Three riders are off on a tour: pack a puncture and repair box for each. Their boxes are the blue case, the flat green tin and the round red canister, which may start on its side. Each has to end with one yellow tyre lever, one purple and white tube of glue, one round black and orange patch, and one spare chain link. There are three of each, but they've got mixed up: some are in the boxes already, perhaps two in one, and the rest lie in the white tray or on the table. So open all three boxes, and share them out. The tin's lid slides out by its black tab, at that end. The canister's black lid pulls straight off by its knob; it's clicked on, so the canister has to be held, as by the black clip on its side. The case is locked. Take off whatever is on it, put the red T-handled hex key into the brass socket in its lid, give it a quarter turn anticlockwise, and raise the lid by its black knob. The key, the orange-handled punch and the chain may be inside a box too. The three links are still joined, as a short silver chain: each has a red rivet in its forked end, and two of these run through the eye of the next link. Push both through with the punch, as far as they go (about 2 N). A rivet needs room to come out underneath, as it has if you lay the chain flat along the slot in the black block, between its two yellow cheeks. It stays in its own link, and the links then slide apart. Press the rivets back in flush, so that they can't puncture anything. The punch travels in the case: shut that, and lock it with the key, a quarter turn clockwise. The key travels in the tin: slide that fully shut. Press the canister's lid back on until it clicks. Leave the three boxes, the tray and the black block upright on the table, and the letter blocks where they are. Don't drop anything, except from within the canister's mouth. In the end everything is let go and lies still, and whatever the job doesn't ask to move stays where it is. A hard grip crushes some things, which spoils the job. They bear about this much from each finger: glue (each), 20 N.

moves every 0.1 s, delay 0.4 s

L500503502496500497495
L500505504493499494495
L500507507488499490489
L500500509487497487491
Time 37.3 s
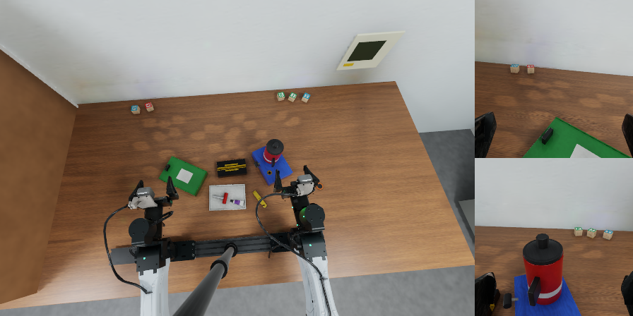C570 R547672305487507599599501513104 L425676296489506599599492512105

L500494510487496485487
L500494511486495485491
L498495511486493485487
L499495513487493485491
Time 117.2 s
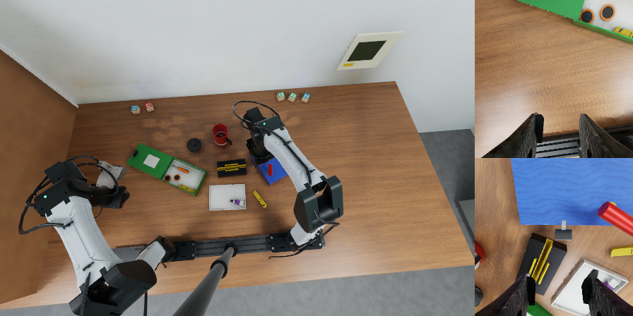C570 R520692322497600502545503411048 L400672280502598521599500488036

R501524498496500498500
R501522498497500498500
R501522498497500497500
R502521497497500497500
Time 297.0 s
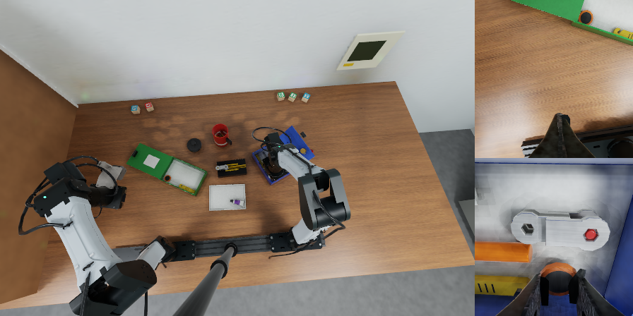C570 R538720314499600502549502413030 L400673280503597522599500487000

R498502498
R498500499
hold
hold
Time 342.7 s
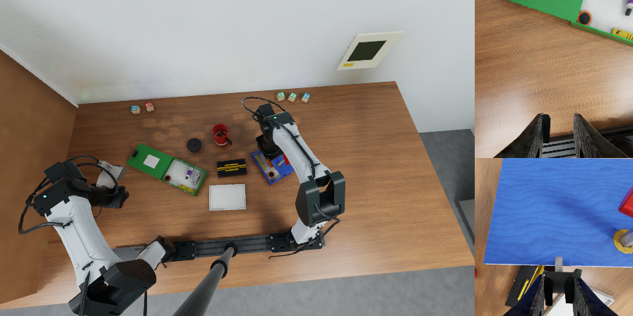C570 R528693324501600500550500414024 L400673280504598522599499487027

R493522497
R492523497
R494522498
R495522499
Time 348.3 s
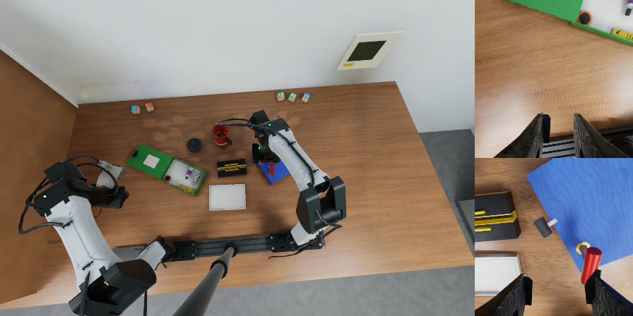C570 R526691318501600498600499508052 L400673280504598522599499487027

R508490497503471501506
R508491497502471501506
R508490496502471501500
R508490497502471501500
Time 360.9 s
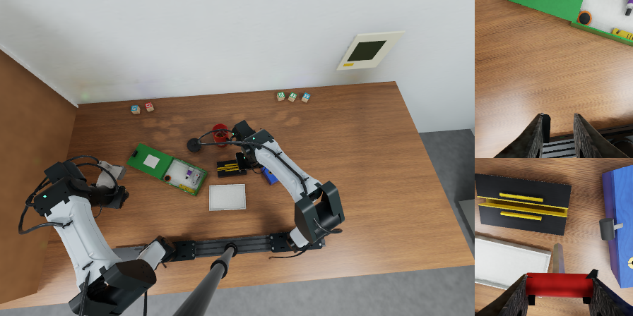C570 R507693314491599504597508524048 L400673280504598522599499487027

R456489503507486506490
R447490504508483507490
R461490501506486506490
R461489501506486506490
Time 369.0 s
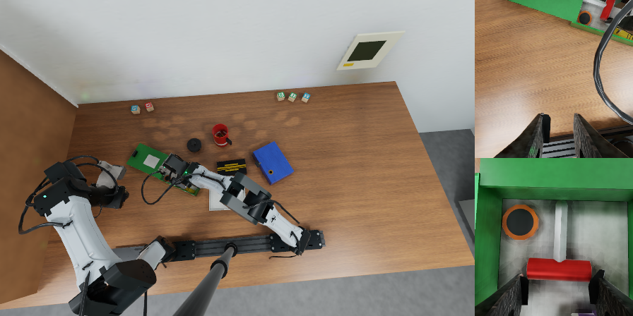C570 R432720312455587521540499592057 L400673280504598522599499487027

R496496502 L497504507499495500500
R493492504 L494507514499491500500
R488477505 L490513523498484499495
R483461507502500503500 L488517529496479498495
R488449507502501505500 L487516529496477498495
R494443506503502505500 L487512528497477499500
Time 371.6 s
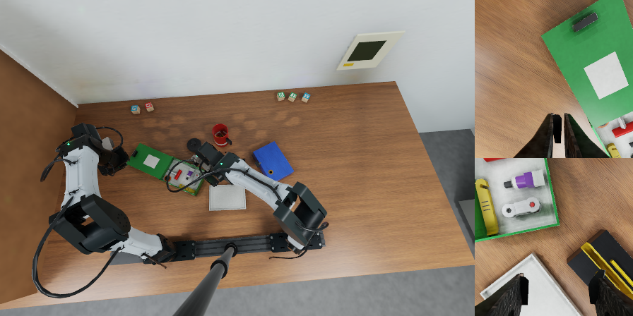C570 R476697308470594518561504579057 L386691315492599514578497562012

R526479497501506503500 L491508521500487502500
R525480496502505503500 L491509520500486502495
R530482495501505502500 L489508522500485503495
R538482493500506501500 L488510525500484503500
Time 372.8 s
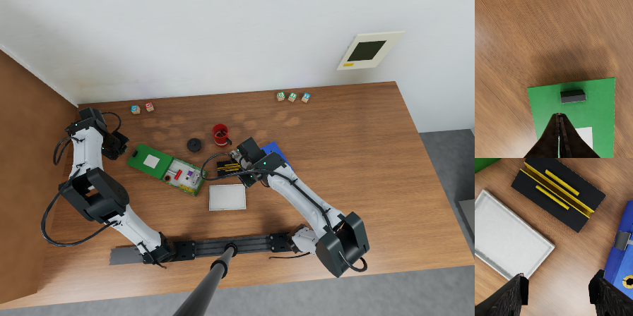C570 R511689304479596518578506563057 L377698334486598511549497587004

R525485497503503501500 L496516507499496503500
R525486496503502501500 L498512505498498502500
R530487494502503500500 L499509503498499502508
R538485494502504500500 L499507502498499502500
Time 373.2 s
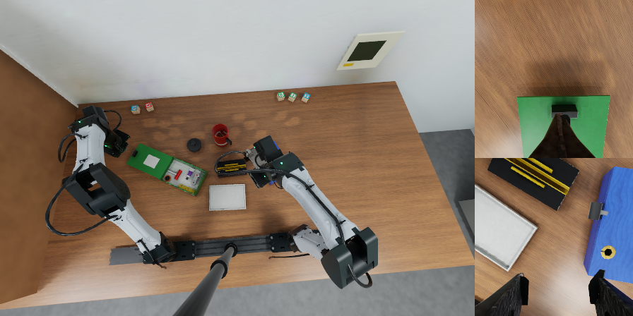C570 R523686303482597518582505557057 L376701336485598510541497591000

R526486497503502501500 L499507502
R525486497503501500500 L499507502
R529485496503502500500 L499507502
R536482497504504500500 L499506503
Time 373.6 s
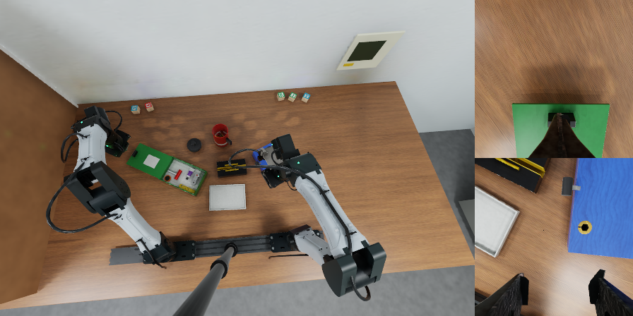C570 R534684301484597517586505550057 L376703337484598510540497592000

R525482501506501500500 L499502503
R525480502507501499500 L498499503
R529478502507502499500 L499497502
R537476501507503498500 L499498501
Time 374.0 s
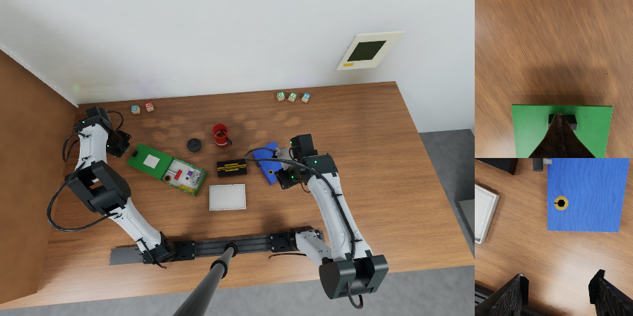C570 R546683299487598514590506543057 L376705337484598508540499592000

R527478503507501499500
R527479503507500498500
R527480503506501498500
R529481503506501498500
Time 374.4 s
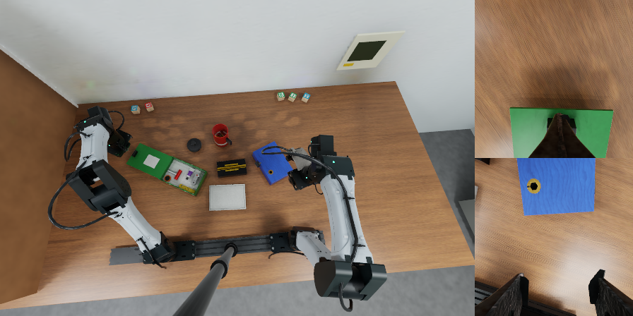C570 R557681297489598515593505537057 L375705337483598508539500592000

R524483504505500498500
R519485504505499498500
R515486505505499498500
R513487504505500498500
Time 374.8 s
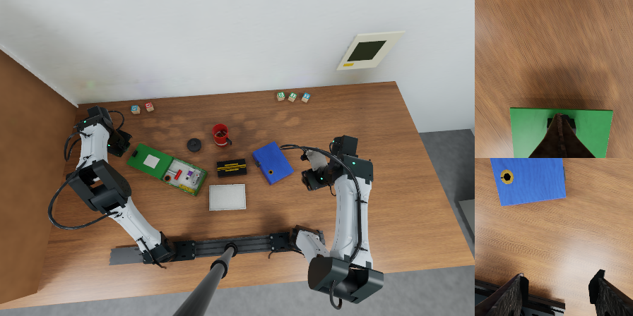C570 R566678297491598516595503533057 L375705337482598508539500592000

R510487505504500499500
R509487505504500499500
R509487506504500499500
R509487505505500499500
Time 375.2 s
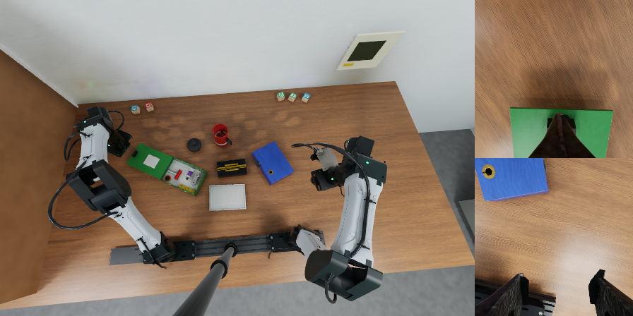C570 R573676296493598517595501530057 L375705337482598508539500592000

R509487505505500498500
R506488505505499498500
R503489506504499499500
R502489506504499499500
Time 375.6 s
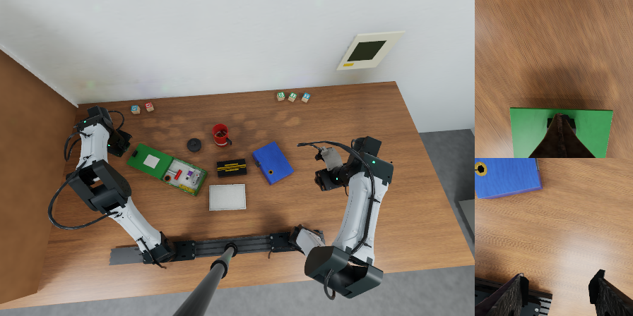C570 R577676295493598517596502528057 L375705337482598508539500592000

R502489506504499499500
R501489506505499499500
R501489506505500499500
R500491505504500499500
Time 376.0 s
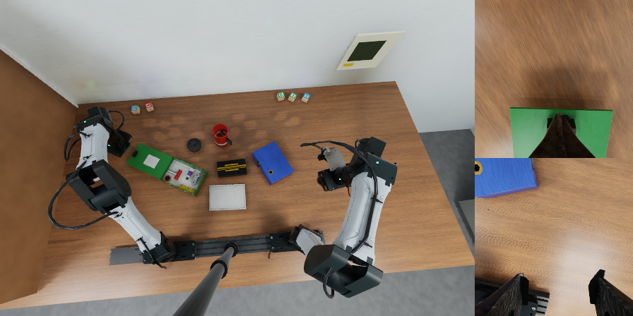C570 R578676295494598517596501529057 L375705337482598508539500592000

R500493503
R500496501
R499497500
R499498500
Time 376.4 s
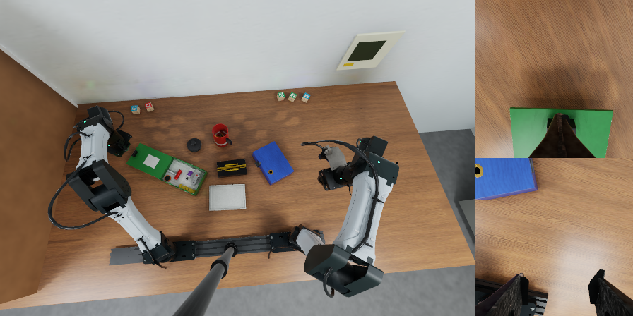C570 R578674296494598519596500529057 L375705337482598508539500592000

hold
hold
hold
hold
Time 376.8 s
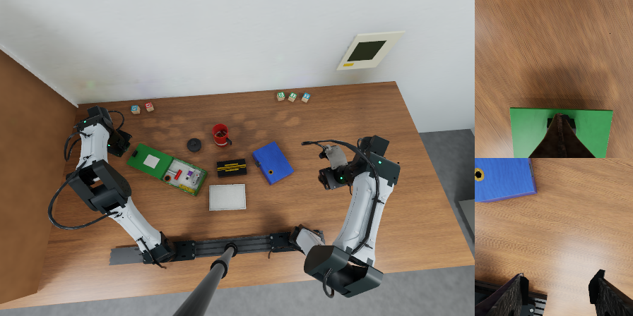C570 R578673297494598520596500529057 L375705337482598508539500592000

L499508499
L498517498
L503523495
L511528488495500497500
L517522485495500497500
L522516485496500498500
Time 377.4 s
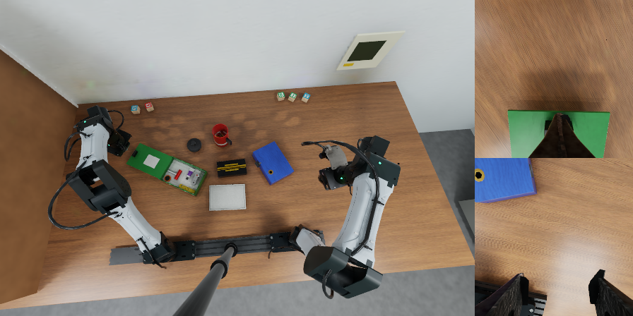C570 R578673297494598521596499529057 L374705340481597512539497592000

L534511480497500498500
L541501478
L531494482
L530495482
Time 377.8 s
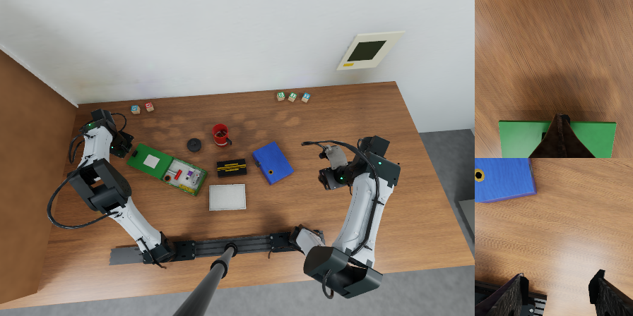C570 R578673297494598521596499529057 L377712337482598509540499592000

L532499479
L528501479498498500500
L531500478
L532500477
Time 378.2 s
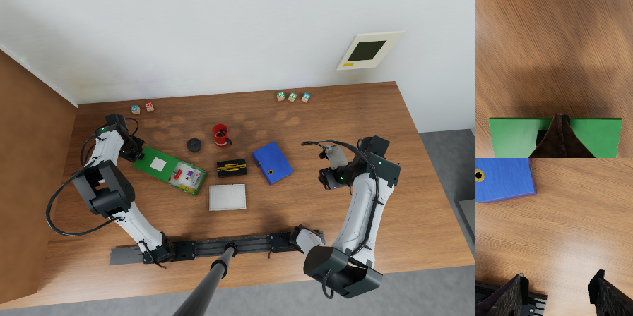C570 R578673297494598521596499529057 L387712334483598510541498591000

L527500478498498500500
L529500478498498501500
L528501478498497501500
L526501478498497501500
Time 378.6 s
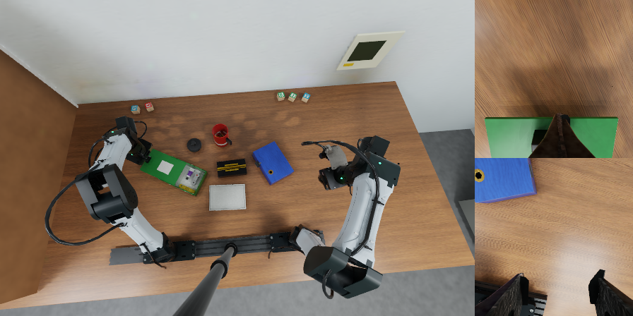C570 R578673297494598521596499529057 L398712329484598510541498591000

L523501480499497501500
L518501481499497501500
L517501481499498501500
L514501483
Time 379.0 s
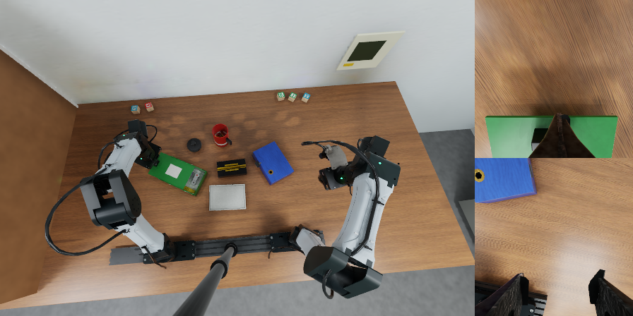C570 R578673297494598521596499529057 L408712326484598509542498591000

L512501484498498501500
L509501485498498502500
L506501487498498502500
L506501486498498502500
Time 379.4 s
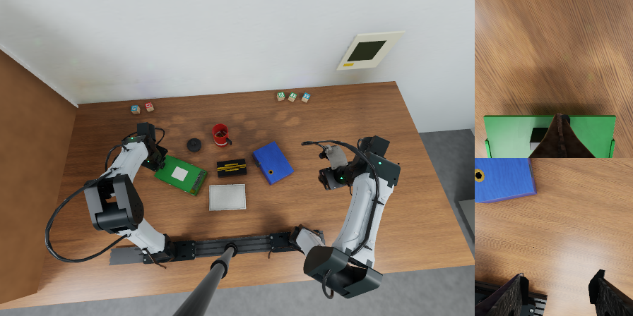C570 R578673297494598521596499529057 L414712323485598510541498591000

L506502485
L508502484
L507502485
L503501487
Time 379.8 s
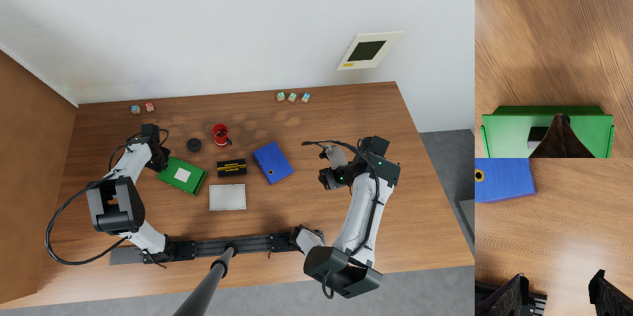C570 R578673297494598521596499529057 L416712323484598510540498591000

L501501488
L501502488
L501502488
L501502488
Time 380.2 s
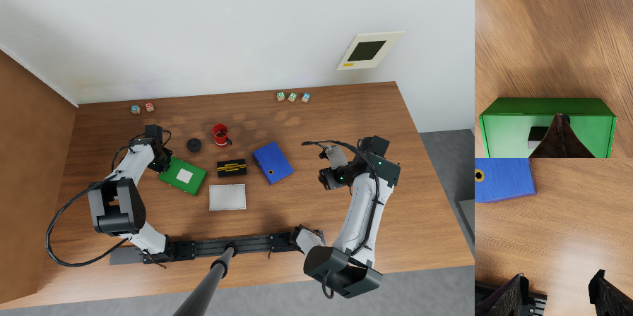C570 R578673297494598521596499529057 L418712322484598509540498592000

L501502488
L501502490
L502503492
L502503495
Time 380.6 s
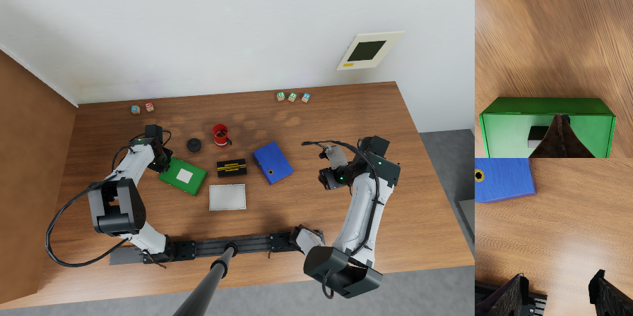C570 R578673297494598521596499529057 L418712321483598510540498592000

L502503496
L502503498
L502503498
L502503499
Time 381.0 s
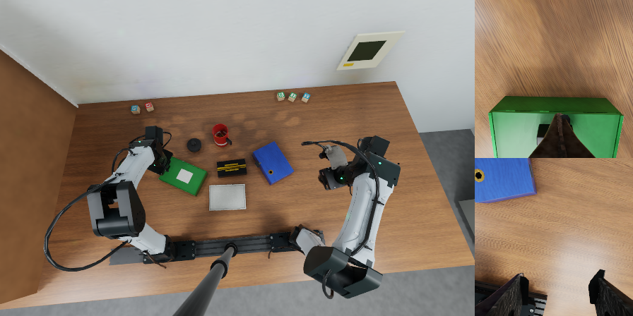C570 R578673297494598521596499529057 L418711320481598509539499592000

L502503499
L502502499
L501502499
L501502500
L501502499
L501502499
L501501499
L501501500
hold
L495499503
L489498505
L486486507
L485473509499501499500
L493471519502508500514
L500474530507515500507
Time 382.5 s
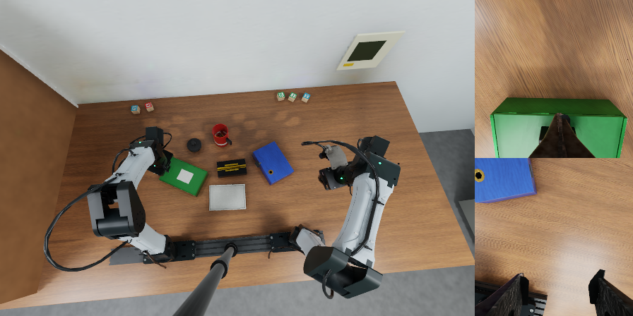C570 R578673297494598521596499529057 L418712319482598508539499592000

L508481531507522501500
L512485530506525502500
L516487530507528502510
L515487531507528503510
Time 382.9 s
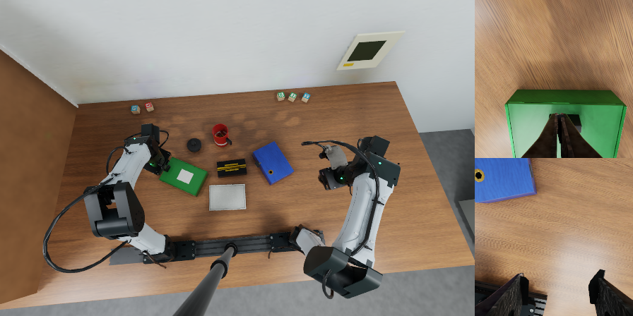C570 R578673297494598521596499529057 L418707319487599506544501590009

L514486531508528503511
L514486533509528504506
L514486532509528504508
L514486532509528504506
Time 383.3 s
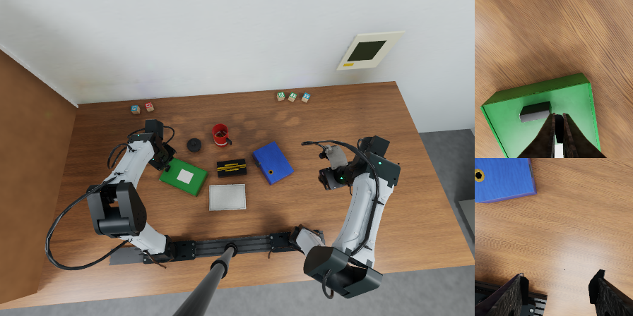C570 R578673297494598521596499529057 L425705323492599511566497575014

L515486532509527504508
L515486532510527505506
L516486532510527505508
L516485532510528506506
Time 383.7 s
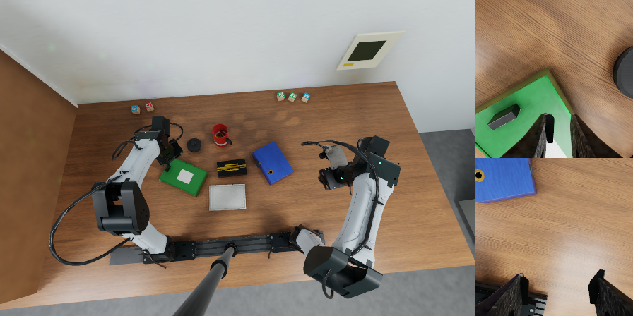C570 R578673297494598520596499529057 L431705328495599517582494557023

L516485533511528506508
L516485533512527506506
L515485531511526506508
L513485529511523506506
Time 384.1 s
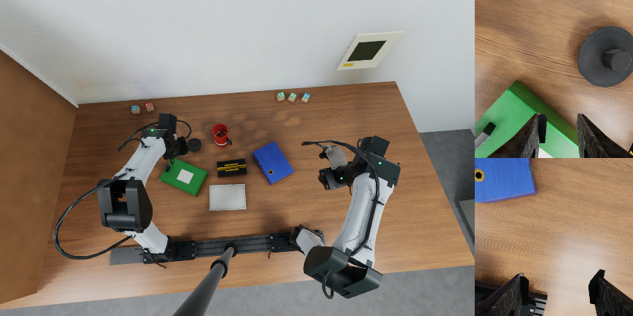C570 R578673297494598520596499529057 L438704334500597523596493529034

L509485528510519506500
L504490524509513505500
L500494522508508504500
L497497519507504503500
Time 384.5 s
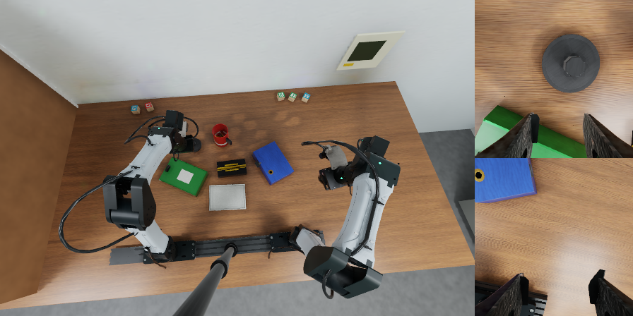C570 R578673297494598520596499529057 L445703339504596528600495502044

L496499515505503503500
L496502513504502503500
L496504511504502503500
L496503510503501502500
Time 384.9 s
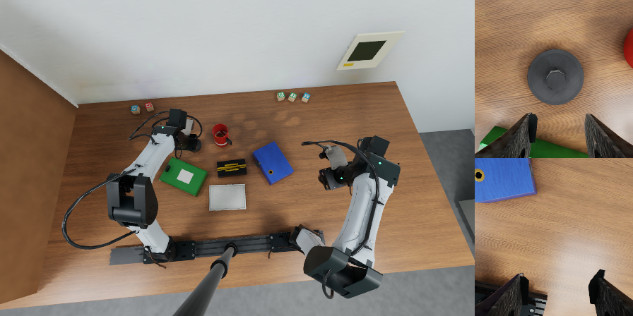C570 R578673297494598520596499529057 L447704342506595532600497491044

L495502507502501502500
L495501507502500503500
L495500507502500503500
L494499507502500503500
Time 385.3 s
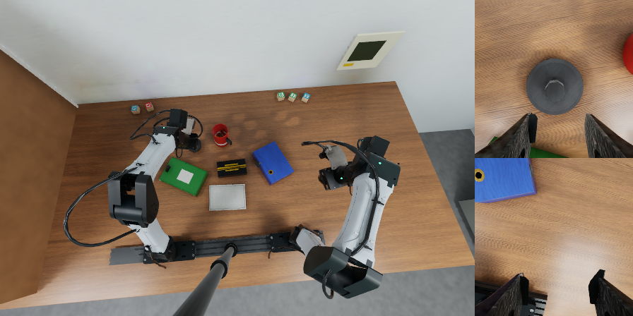C570 R578673297494598520596499529057 L447705343506594534599497489044

L494499508502500503500
L494498507502500502500
L494497507503499502500
L495495507503499502500
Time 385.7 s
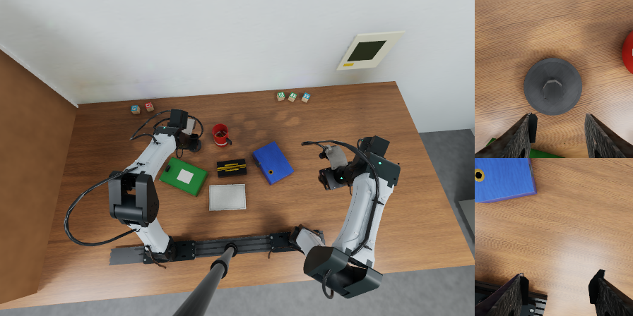C570 R578673297494598520596499529057 L447705343507594533599497488044

L496496504
L497496503
L498496503
L499496503
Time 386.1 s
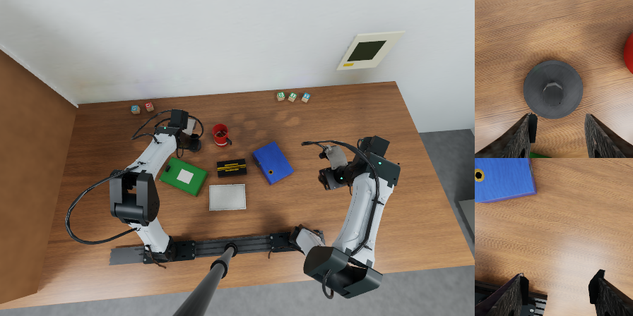C570 R578673297494598520596499529057 L447706344506594534599498487044

L500496503
L500496502
L500497502
L500498501
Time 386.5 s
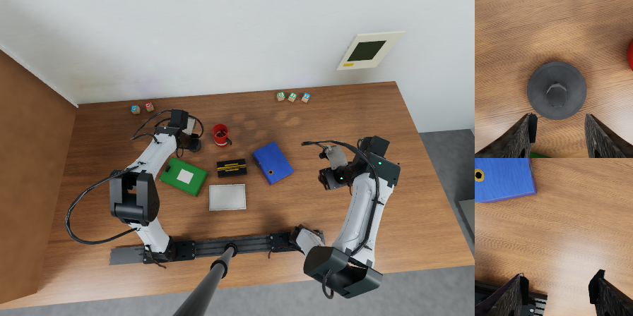C570 R578673297494598520596499529057 L447706344505594535599500488044

L500498501
hold
hold
L501507504
L501515507
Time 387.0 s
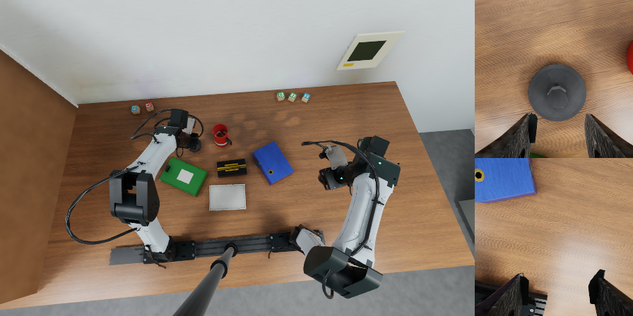C570 R578673297494598520596499529057 L447705345505593535599500488044

L501515507
L500520501
L500519500
L499519498
L499523493497499500500
L498525490495499501500
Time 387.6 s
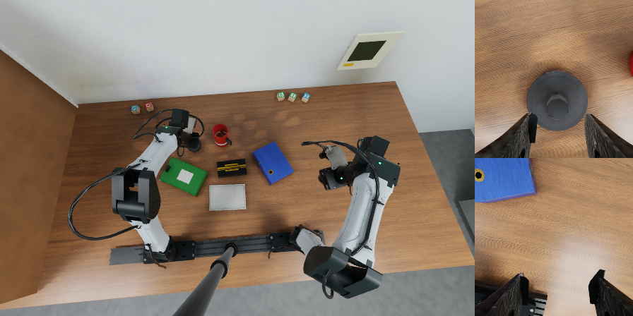C570 R578673297494598520596499529057 L447708347505593536599500488045

L498526490494499501500
L498525491495499501500
L499523494496499500500
L499520494496499500500
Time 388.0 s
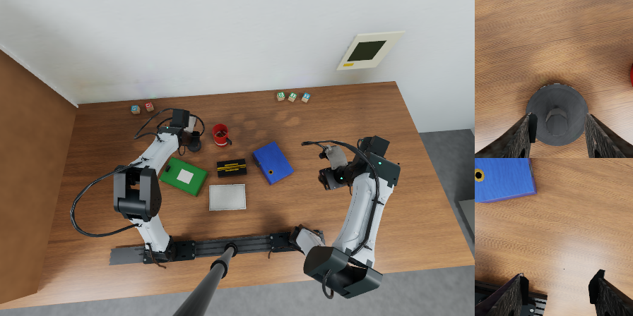C570 R578673297494598520596499529057 L447709350505592540599500488045

L499519492495499500500
L499516492496499500500
L499512493497499500500
L499511493497499500500
